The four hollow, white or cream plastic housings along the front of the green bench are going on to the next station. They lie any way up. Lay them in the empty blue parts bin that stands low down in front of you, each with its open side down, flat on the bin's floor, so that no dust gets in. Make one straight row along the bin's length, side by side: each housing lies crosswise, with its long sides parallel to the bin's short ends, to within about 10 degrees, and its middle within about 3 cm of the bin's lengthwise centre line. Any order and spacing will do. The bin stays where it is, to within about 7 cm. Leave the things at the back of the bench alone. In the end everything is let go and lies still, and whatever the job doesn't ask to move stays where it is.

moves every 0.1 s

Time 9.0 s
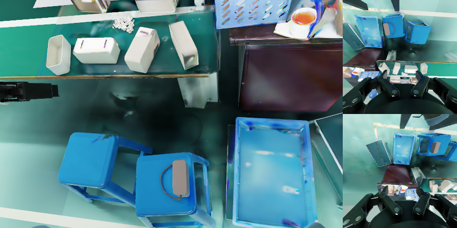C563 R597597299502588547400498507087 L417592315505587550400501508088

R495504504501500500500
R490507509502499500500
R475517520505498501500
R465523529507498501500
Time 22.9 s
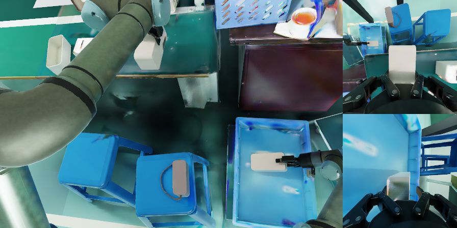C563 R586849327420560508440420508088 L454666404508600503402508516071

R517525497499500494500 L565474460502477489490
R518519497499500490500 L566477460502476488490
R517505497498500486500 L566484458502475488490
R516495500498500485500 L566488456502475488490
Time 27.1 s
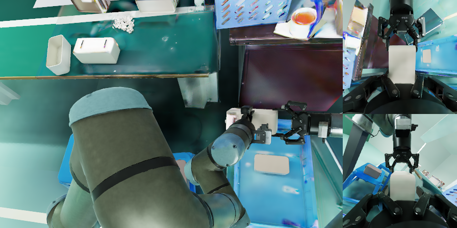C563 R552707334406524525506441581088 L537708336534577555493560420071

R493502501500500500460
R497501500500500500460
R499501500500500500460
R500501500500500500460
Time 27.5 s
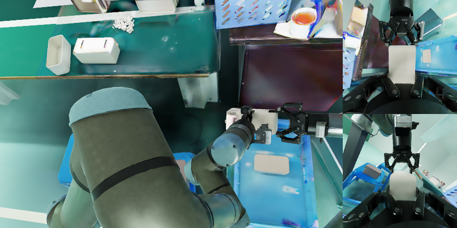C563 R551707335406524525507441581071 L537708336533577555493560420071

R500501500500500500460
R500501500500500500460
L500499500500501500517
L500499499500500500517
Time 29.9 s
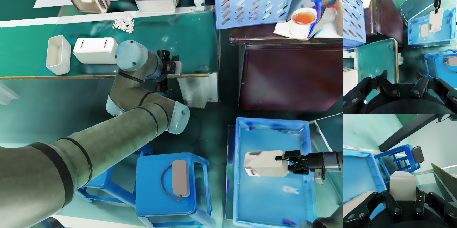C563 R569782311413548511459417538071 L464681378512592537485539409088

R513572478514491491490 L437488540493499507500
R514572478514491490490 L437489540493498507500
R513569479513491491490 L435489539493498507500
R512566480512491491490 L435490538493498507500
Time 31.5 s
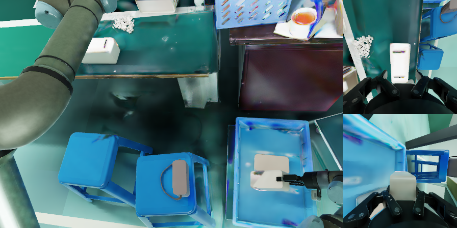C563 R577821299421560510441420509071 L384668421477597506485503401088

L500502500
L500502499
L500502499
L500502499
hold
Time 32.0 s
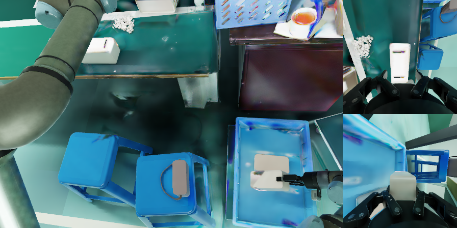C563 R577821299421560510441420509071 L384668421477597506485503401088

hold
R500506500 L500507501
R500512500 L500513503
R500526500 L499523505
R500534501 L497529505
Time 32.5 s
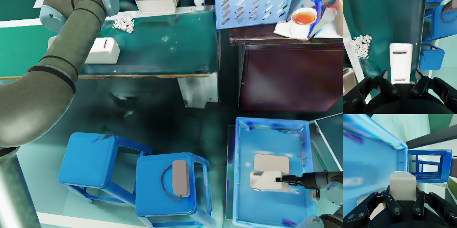C563 R577827299421560510441420509071 L383673422477597506485502401088

R500537500 L496528503
R500532500 L495522501
R500524500 L496518500
R500520501 L495518501
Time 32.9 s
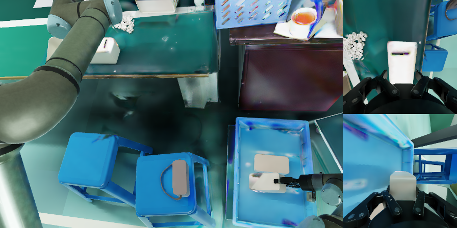C563 R577837299421560510441420509071 L382681423477597506485502401088

R500512501 L496515501
R500508501 L497513501
R500503500 L499507500499500499460
L499503500499500499460
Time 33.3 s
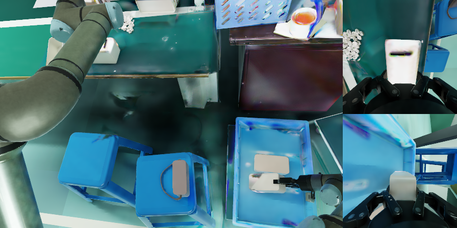C563 R577840299421560510441420509071 L381685423477597505485502401087

L499500500500500500460
L500501500500500500460
L500500500500500500460
L500500500500500500460
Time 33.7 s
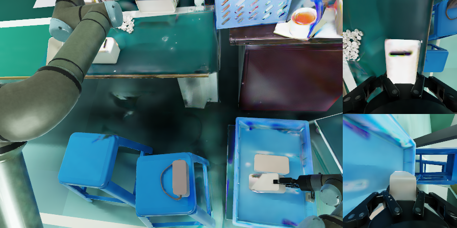C563 R577840299421560510441420509071 L381685423478597505485501401074

hold
hold
hold
hold
R500500500500500500517 L501495500
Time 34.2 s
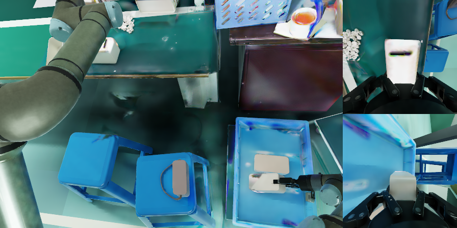C563 R577840299421560510441420509071 L381685423478597505485501401074

R500501500500500500517 L501491500
R501503500500500500517 L506481496499500500490
R502505499500500500512 L512472493499501500490
R507512499 L527469481497501499490
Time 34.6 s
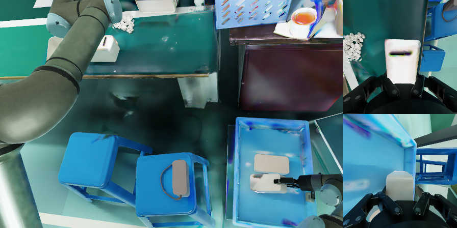C563 R577842299421560510441420509088 L384679421478597503485499401074

R511519498 L538470473495502499490
R515526498 L552476462493502499490
R515528497 L558479459492503500490
R517525497500500495500 L563484455492503499490
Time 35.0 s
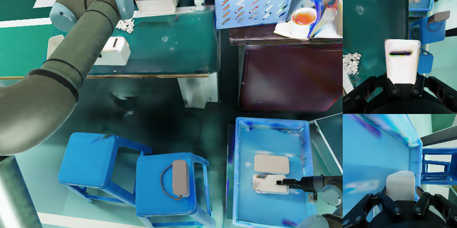C563 R583851299421561510440420509088 L402671407479598494482490402074

R518521497499500492500 L563485456491504499490
R517510497498500487500 L563489456491503499490
R515502497497500486500 L564491457491503499490
R510484498498500488500 L564495457491503499490
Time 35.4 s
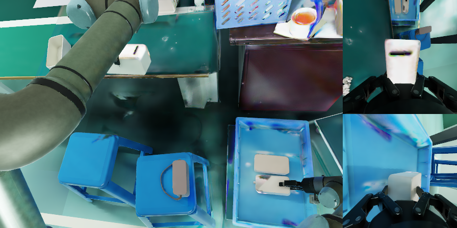C563 R588854297431572509429431510088 L426668391479596484478479405074

R510472501499500492500 L565497457491504499490
R505454503501500497500 L565501458491504499490
R504445504503499499500 L565504458491504499490
R499434507506498502500 L565508459490503499490
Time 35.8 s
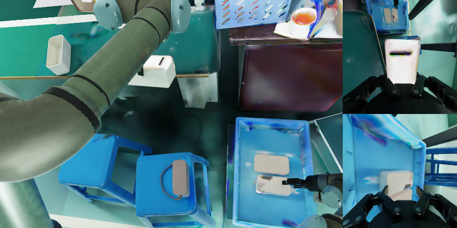C563 R589838298434574510426433509088 L450669375479594473473468409074

R497431509509497504500 L565511459490503499490
R492426512511497505500 L565516461490503499490
R490424513513496506500 L564520461490504499490
R488423514513496506500 L563524463490504499490
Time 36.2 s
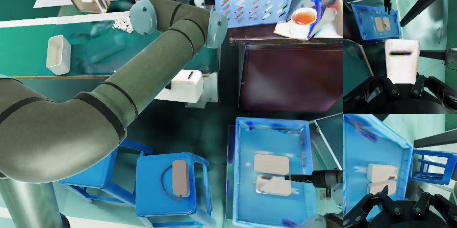C563 R585811301428568516431428496088 L473675361479590462469457415074

R489423514514496506500 L563526464490504499490
R489424513513496506500 L563531466490503499490
R488424513514496506500 L562532467490503499490
R488423513513496506500 L561536468490503499490
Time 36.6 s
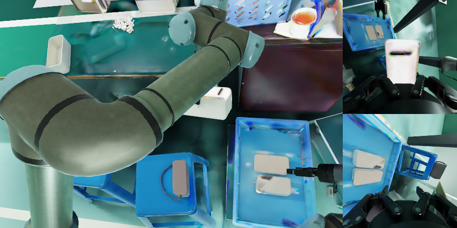C563 R582787305423559523437425482088 L493685350479586453465449422074

R487423513514496505500 L560538469490504500490
R488423513513495505500 L558542471490504500490
R487423513514495506500 L557545473490503499490
R487423513513496506500 L555547475491503499490
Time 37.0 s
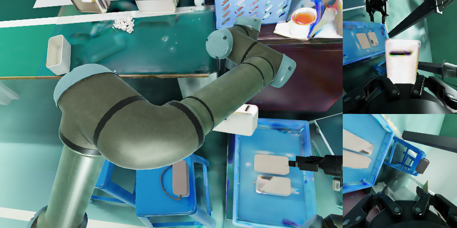C563 R576755310416547528445425463088 L518702338477579442461438432074

R487424512513496506500 L554548475491503499490
R487424512513496506500 L546543479492503500490
R487424512514495506500 L539537483493502499490
R488430511513496505500 L525524490496502499490
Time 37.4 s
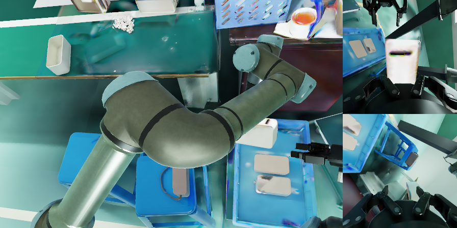C563 R572730314412537530453427450088 L533716331476573437459433438074

R489438510511497504500 L515515493
R492457507507498503500 L505505497
R495471505505498502500 L503502498
R498488502
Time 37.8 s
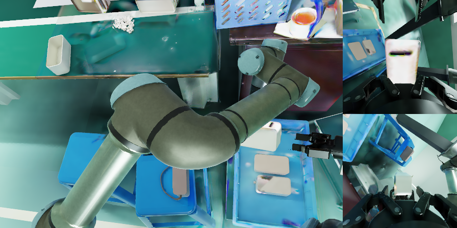C563 R568712317409529531458431441088 L536719330475572436457432440074

R500494501
hold
hold
R494500503
R489500505
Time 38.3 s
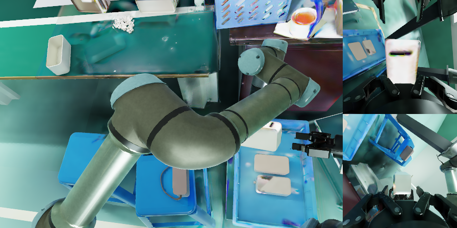C563 R567711318409529531458432440088 L536719330476573436457432440074

R479502508
R474504509
R474506508
R480506507
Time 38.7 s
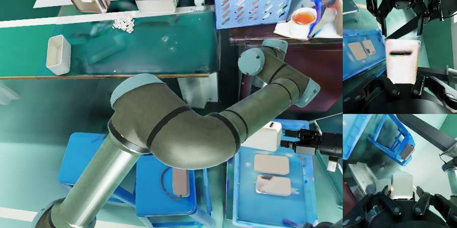C563 R559713321409529531458432440088 L536719330476573436457432440074

R484506505
R484505505
R486504504
R487504503
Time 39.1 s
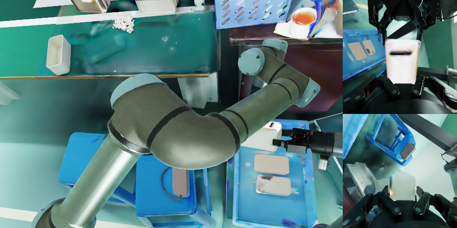C563 R554714323409529531458432440088 L536719330476573436457432440074

R493503502
R496502500
R500500500500500499460
R499500500500500500460
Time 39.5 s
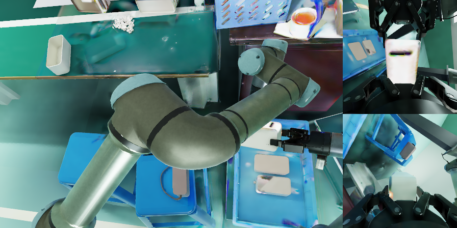C563 R552715323410529531458432440080 L536719330476573436457432440074

R500500500500500500460
R500500500500500500460
R500500500500500500460
R500500500500500500460
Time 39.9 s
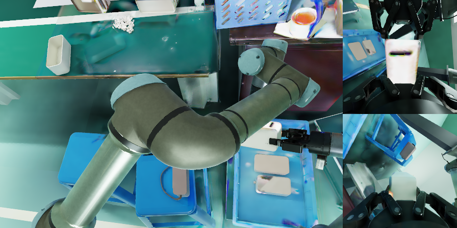C563 R552715323409529531458432440074 L536719330476573436457432440074

hold
hold
hold
L500500501499500500515
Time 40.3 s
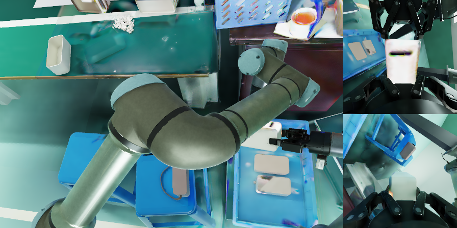C563 R553715323409529531458432440074 L536719330476572436458432440074

L500499501499500500515
L500499501499500500515
L499499500500500500509
L501496504
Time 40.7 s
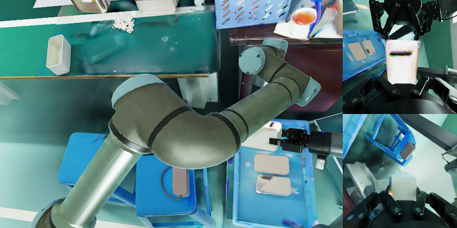C563 R553715323409529531458432440074 L537719330476572435457432440088

L501493507
R503500498 L501483516
R506499497 L497478521501501500500
R512509491497501499490 L483472527502503499500
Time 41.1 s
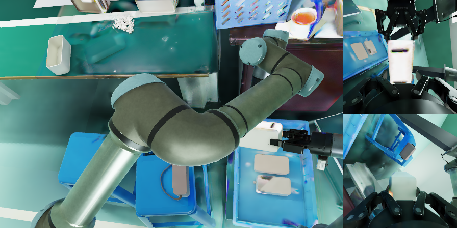C563 R554715322409529530458432440074 L537713336475573436457433440088

R516518486495501499490 L468471528503504498500
R516540477491502498490 L448470529504506496460
R515553472489503498490 L437471527505507495460
R513566468486504497490 L430473527506508494460
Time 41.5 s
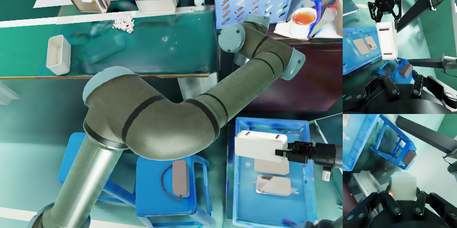C563 R559727315411534529455428447074 L521704344474576440450437441069

R512569467485504497490 L430474527506508494476
R510571466485503497490 L429475527506508495492
R511571466485503497490 L428476527506508495500
R511571466486504497490 L428476527506508495500
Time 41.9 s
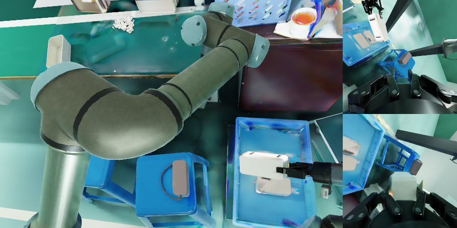C563 R563756301414544525449421466074 L492695355474583450439446442045

R511571466485504497490 L428477527506509494500
R511570466485504498490 L429478527506509494500
R511571466485503498490 L428479528506509494500
R511571466486504497490 L428480529506508494500
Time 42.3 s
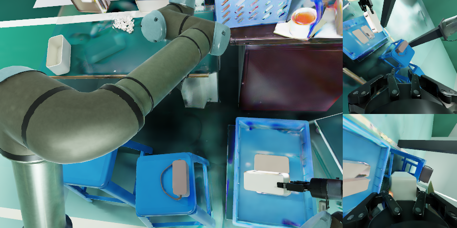C563 R568782289417552520445418483074 L466687365475588459429455446045

R511571466486504497490 L427481529506508494500
R511570467485504497490 L427481529506508494500
R510569467485503497490 L427482529506509495500
R509558472488503498490 L428483529507509495500
